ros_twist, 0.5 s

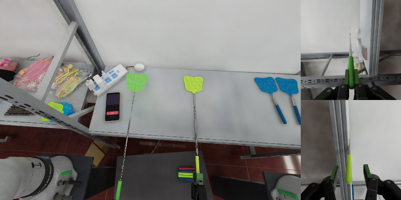R 42 -112 8, 100 -1 0, 0 1 100, 55. L -64 191 96, 100 1 0, 0 0 -100, 12. Camera 62 65 659, 43 6 -90, 8 -100 -3

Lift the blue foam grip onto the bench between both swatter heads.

right_twist: {linear: {x: 0.000, y: 0.000, z: 0.001}, angular: {x: 0.00, y: 0.00, z: 0.00}}
right_gripper: {position: 0.014}
left_twist: {linear: {x: 0.000, y: 0.000, z: 0.000}, angular: {x: 0.00, y: 0.00, z: 0.00}}
left_gripper: {position: 0.000}
